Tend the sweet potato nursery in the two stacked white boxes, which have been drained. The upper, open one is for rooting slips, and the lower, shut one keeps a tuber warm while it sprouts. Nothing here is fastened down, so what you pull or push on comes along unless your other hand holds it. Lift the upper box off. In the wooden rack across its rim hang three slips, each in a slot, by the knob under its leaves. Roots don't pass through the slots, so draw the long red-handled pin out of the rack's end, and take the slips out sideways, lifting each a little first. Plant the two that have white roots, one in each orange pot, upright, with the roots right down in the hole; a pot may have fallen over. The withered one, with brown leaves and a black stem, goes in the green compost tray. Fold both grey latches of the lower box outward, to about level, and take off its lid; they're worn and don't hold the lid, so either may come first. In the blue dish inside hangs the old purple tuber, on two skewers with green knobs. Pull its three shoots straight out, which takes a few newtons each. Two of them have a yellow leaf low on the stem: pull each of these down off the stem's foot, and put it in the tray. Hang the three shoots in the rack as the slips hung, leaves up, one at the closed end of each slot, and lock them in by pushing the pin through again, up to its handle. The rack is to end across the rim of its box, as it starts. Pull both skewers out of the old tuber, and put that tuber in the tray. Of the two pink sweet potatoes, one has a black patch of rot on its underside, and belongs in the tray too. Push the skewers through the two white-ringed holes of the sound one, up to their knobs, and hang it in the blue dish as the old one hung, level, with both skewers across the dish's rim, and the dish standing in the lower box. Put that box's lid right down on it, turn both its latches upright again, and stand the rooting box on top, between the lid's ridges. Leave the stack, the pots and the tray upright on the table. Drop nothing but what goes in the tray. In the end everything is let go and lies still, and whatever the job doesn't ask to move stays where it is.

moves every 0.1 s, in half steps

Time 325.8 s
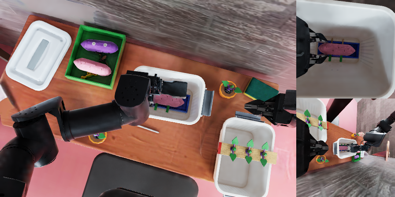C580 R574708279428567519524499597000e613656183 L506753295514599499486501401042e435680254

L504500499
hold
hold
hold
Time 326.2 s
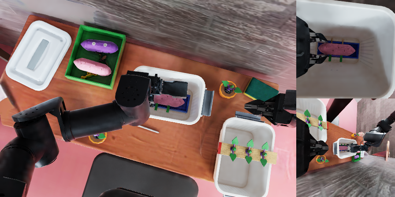C580 R574708279428567519524499597000e613656183 L506753295514599499487501401042e436680254

L502498499500500500514
L502500499500500500508
L502500499500500500506
hold
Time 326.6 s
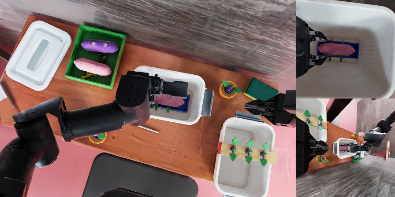C580 R574708279428567519524499597000e613656183 L506753295514599499487501401049e436680255

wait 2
L500482500
L500464500
L501448504500502496500
L500442506500502494500
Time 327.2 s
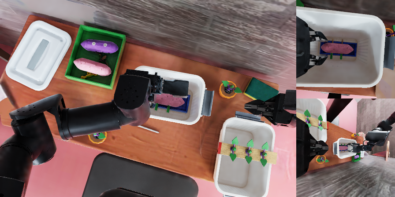C580 R574708279428567519524499597000e613656183 L506746294515599497486499401049e433679256

L496428508500504487500
L495416508499506481500
L493410509499506479500
L492410507497508480500
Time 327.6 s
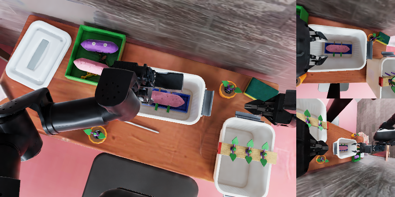C580 R574708279428567519524499597000e613656183 L506730295526596495482499402049e425676258

L494430507498506484500
L494448507500504487500
L497476499498502494500
L497490503
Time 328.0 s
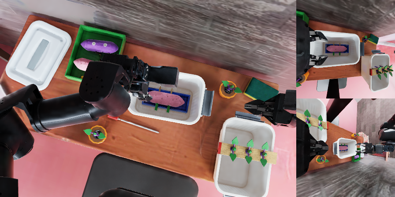C580 R574708279428567519524499597000e613656183 L505722296533594493480499402049e420674259

hold
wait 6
L482502509501514497500
L464502518500528496500
L432508534500538496500
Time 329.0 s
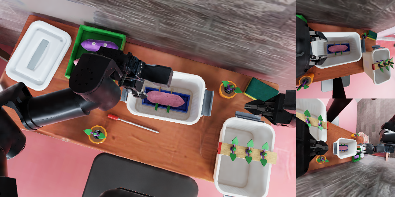C580 R574708279428567519524499597000e613656183 L501722298534593488465500406049e415672259

L417512540500546496500
L399516549500526496500
L394518548500504496500
L387522547499482496492
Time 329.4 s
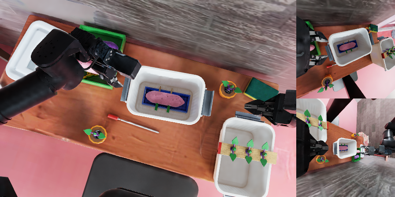C580 R574708279428567519524499597000e613656183 L484723306535592482450503413049e403665258

L385524546498466494492
L382526544498458494490
L379528541497456497494
L381528541497454497492
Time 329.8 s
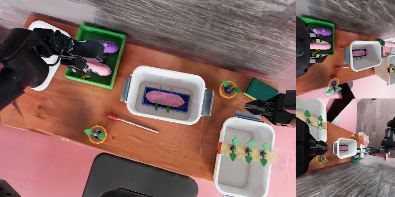C580 R574708279428567519524499597000e613656183 L459728317544590494479504402037e391661250

L381528541497452497494
L391530535497450497492
L404530530497448497494
L424532520497446497500
